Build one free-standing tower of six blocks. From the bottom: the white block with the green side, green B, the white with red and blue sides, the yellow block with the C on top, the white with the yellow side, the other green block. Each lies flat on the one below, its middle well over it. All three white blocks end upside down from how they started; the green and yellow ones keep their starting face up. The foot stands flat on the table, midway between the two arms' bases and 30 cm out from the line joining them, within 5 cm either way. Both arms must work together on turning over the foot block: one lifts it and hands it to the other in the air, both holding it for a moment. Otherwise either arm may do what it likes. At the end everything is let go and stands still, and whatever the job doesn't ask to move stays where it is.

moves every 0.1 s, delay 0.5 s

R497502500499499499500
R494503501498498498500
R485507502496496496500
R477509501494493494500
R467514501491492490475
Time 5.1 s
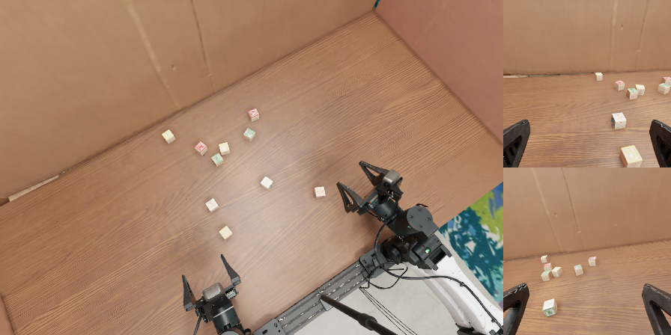C572 R565690305433500574572523565097 L471693246452507588588502548098

R462512503491491488475
R457510505492492487488
R457510507493493485500
R455510507495494484500
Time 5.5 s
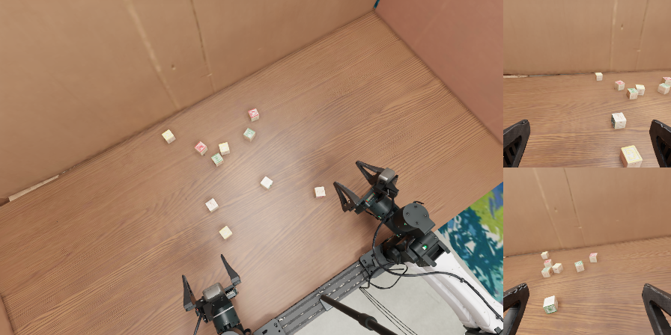C572 R560694306430508571570524567097 L471693246452507588588502548098

R455508508497495485500
R454508509498495485500
R454509509498496484500
R454511509499496483500
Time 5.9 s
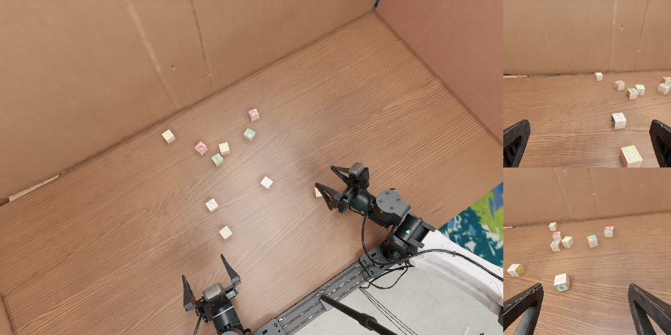C572 R546703306426532559566522572073 L471693246452507588588502548098

R453511509499496483500
R457512509500496484500
R460513509501497486500
R469511508503498490500
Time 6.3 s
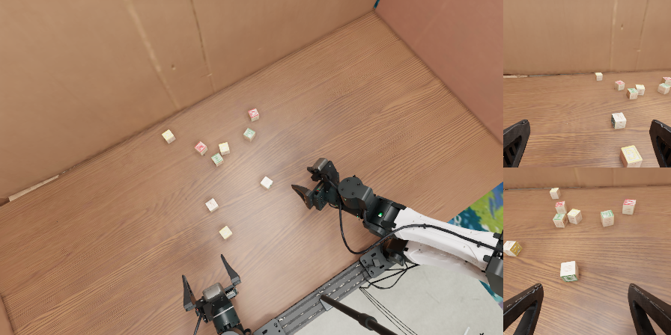C572 R531711307430552549564516575073 L471693246452507588588502548098

R476510507503498492500
R486506505503499495500
R490502504503499498500
R494498503503500499500
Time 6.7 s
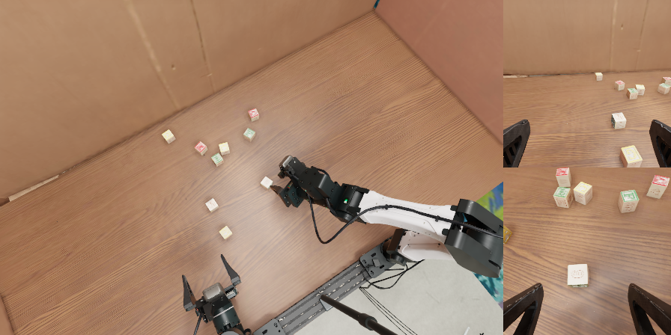C572 R517718308440569542562507578073 L471693246452507588588502548098

R494496503503500500500
R494495503503500500500
R494495503503499500500
R494495503503499500500
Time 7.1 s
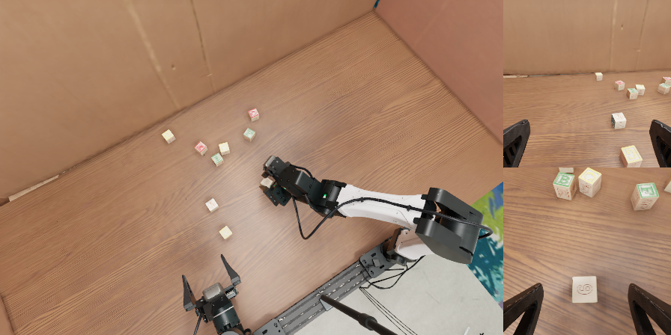C572 R512723309445573541561503579073 L471693246452507588588502548098

R494495502503499500500
R496497502
R498498501
hold
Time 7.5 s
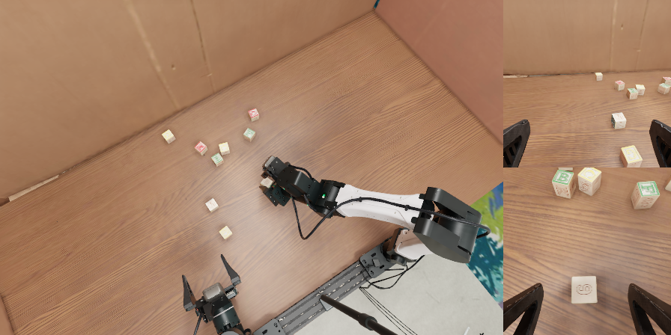C572 R512723309445573541562502579073 L471693246452507588588502548098

hold
hold
hold
hold
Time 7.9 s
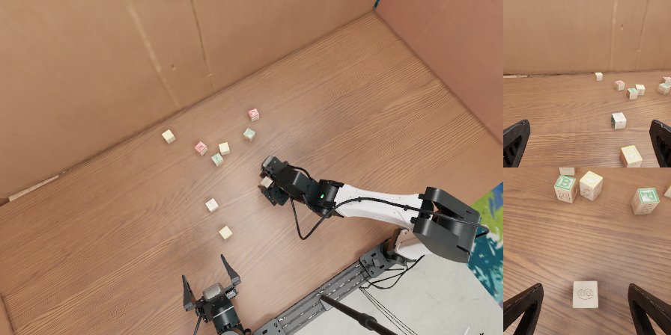C572 R511722309445572542561500579073 L471693246452507588588502548098

R500506500
R500512500
R501524500499499500500
R505536498
R510542496498498497500
R514542495497498495500
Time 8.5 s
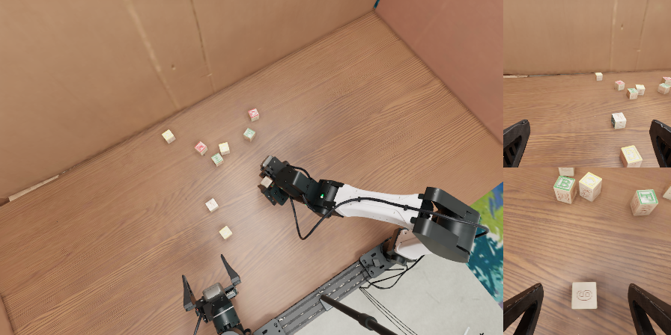C572 R511722310444571543561500579073 L471693246452507588588502548098

R512531495497499496500
R510523494497499497500
R509516495497499498500
R510513495497499498500
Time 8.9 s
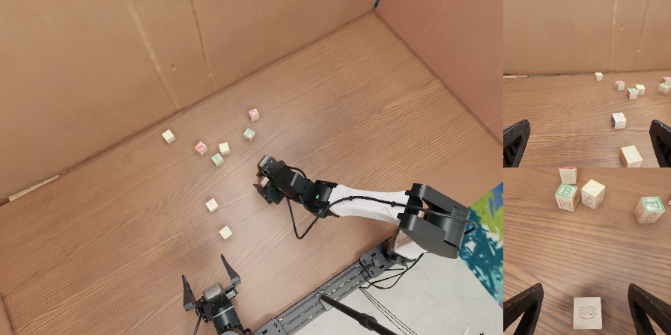C572 R508728311442568544560501580073 L471693246452507588588502548098

R510511495497499498500
R510511495497499498500
R509511494497499498500
R509511494497499498500
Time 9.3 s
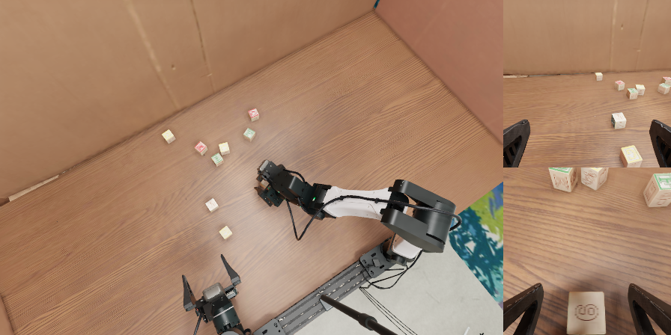C572 R508733311442569543560500580073 L471693246452507588588502548098

R507508496497499498500
R504505498
R503503500
R503502501
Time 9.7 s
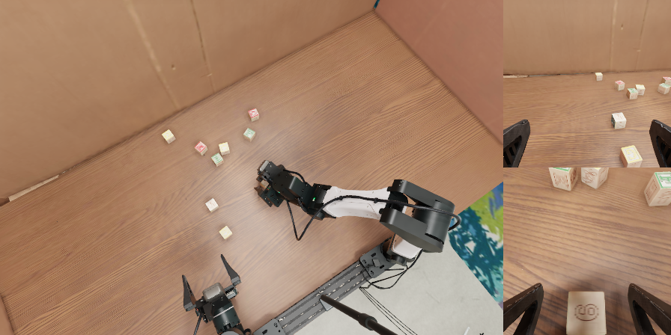C572 R509734310443570543560499580073 L471693246452507588588502548098

R503501501
hold
hold
hold
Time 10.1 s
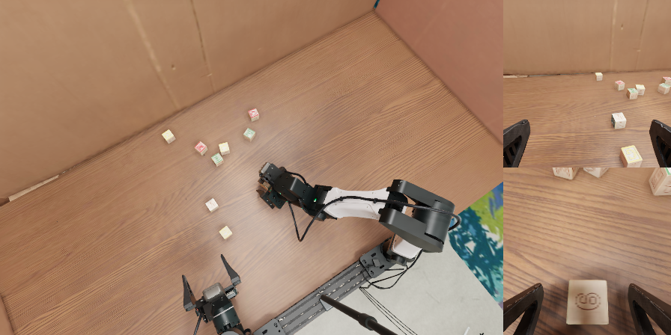C572 R510736309443571541559500581073 L471693246452507588588502548098

hold
R500500501501501500460 L500497500
R500500501501500500460 L500494500
R500500500500500500467 L501487501
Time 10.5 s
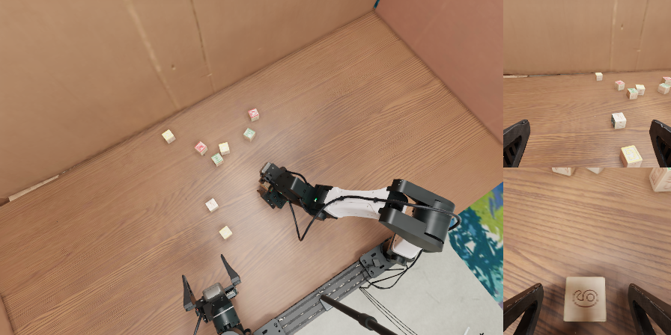C572 R511736309443572541559501581073 L471693246452507588588502548098

R499499500500500501485 L501480502501501499500
R499499500500500501490 L505473509503505497500
R499499500500500501490 L509472515506509495500
R498495501501500502490 L517479528508515490500
R497491501 L524486537509521485500
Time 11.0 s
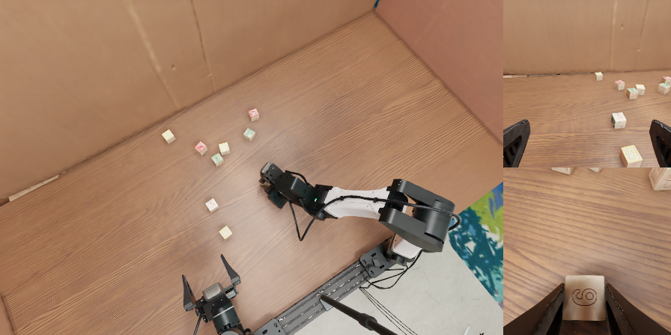C572 R511736309444572541559500581029 L471694246452508588588502548098

R495479503501501506490 L532492547507527479470
R492467504501502510490 L536496551506531475470
R491458505494504514490 L539496554505533473486
R491454506488507518490 L541495554504534473500
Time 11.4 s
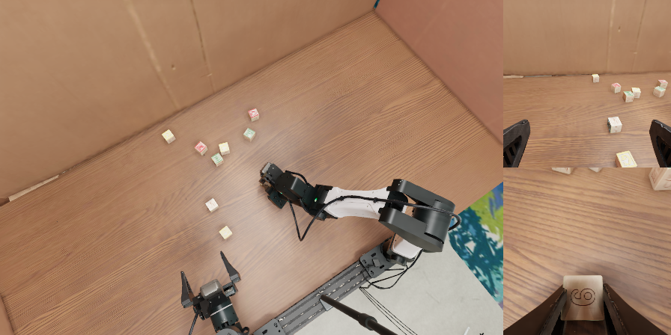C572 R511736309443572541559500581029 L471688250457506590590497543098

R491456506476511522490 L542494554502535472500
R488456505468513525490 L542495554500535472500
R487454503461515528490 L542492552499535474500
R486452501457516529490 L541493549497535475500
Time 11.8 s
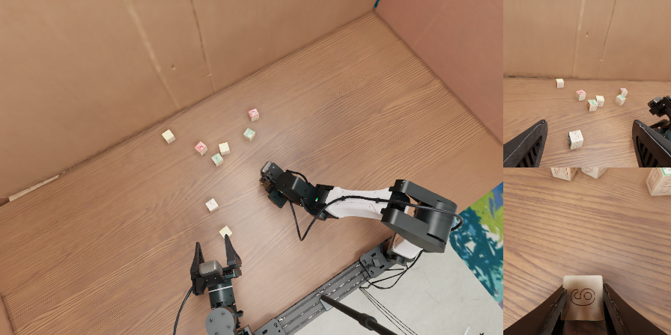C572 R511732310441570541559503580029 L479688266484505598595475517069

R486452499453516528490 L538495542496530479500
R486451498451515527490 L535497537496527482500
R487450498451514525490 L530503529497520487500
R488450497450513524490 L525508524498515491500
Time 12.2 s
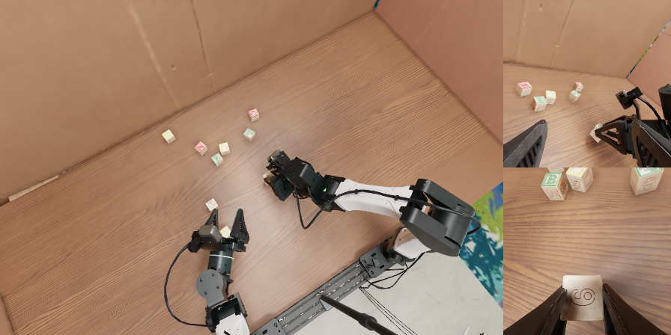C572 R512726313435570530567534566029 L488690284517506598585449488069

R489450497449511521490 L519511517499509495500
R491452496448509519490 L514510515500506497500
R490455496449506517490 L510505511501504499500
R490461495450504514490 L507501509
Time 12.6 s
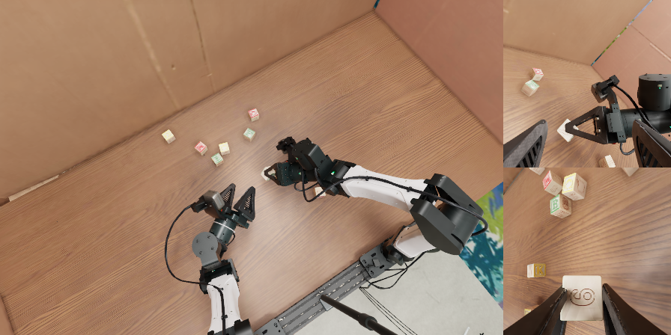C572 R512718314425565512566571526029 L497691298543504590568433471069

R490471494455502510490 L505497507
R490475494462500508490 L504495506
R490479494472499506490 L504495505
R490482496481499505490 L504495505
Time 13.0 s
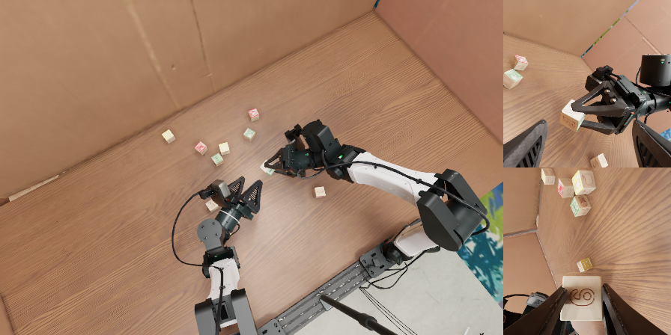C572 R511707315414551495551583479029 L501697302549504587563429468069

R491485498489499504490 L504495505
R492487500494499503490 L503497503
R493488501497498503490 L502499502
R493488501499498503490
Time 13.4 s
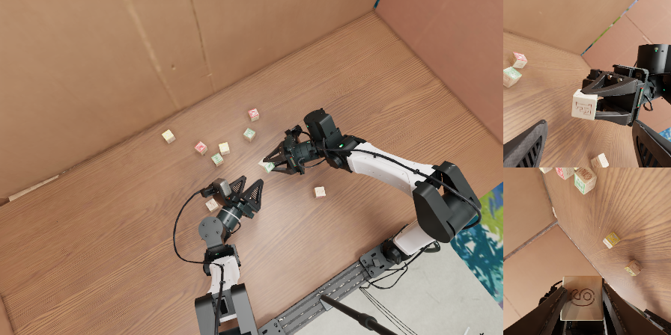C572 R509703314411540479545571446029 L501697303549504587563429468069

R494489501499498503490
R494490501
R496492501
R497495500
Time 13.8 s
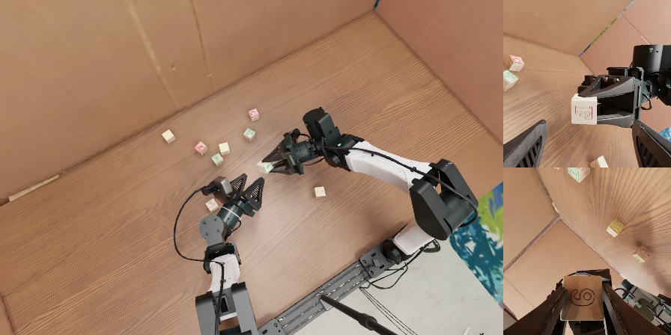C572 R508702313410537476544567440029 L502696304550503587563430466069

R499498499
hold
hold
hold
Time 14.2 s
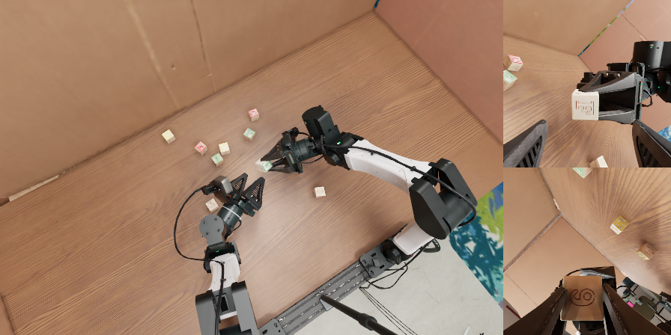C572 R507699314410535475543567440029 L502696304551503586562430466069

L503500504
L505500508
L510502516502501498500
L511505522503501497500
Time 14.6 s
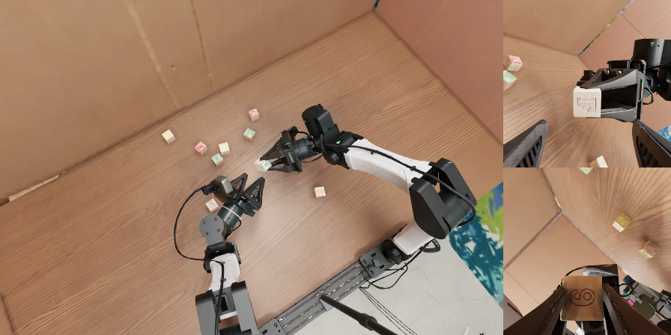C572 R507699314410534475543567440029 L502696304551503586562430466069

L511508522500501497500
L508507519499499497500
L503501514500497499500
L500501510499496499500
L497501507499496499500
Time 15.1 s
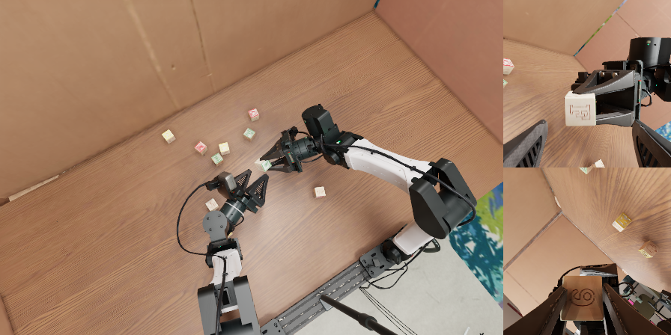C572 R507699314410534475543567440029 L507696308554499584560431460069

L495502505499496499500
L495503504498497499500
L495503503498497500500
L495502503499497500500
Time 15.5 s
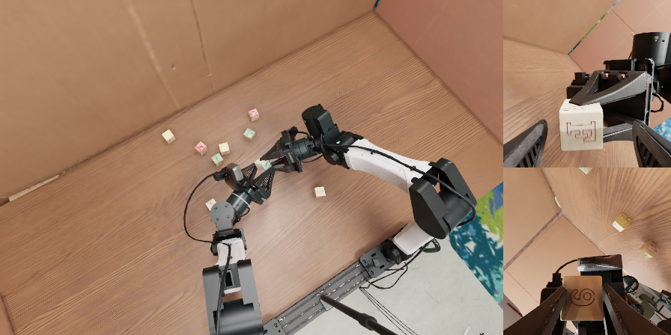C572 R507699314410534475543567440029 L510697313556498583558430458069

L496502502499497500500
L496501502
L497501501
L498501500
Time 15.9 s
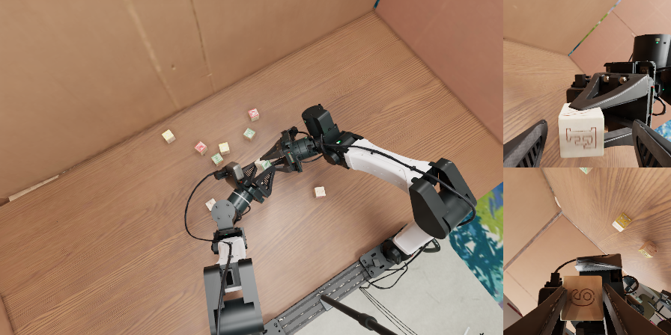C572 R507699314410534475543567440029 L510697313556498583558430459069

hold
hold
hold
hold
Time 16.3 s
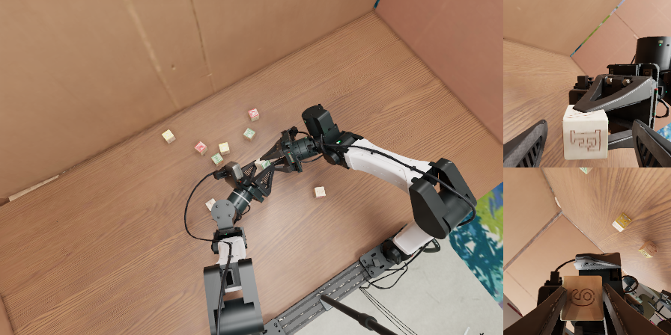C572 R507699314410534475543567440029 L509697314554498584559429461069

L500500499500500500460
L500500499500500500460
L500500499500500500471
L500500499500500500488
L500500499500500500489
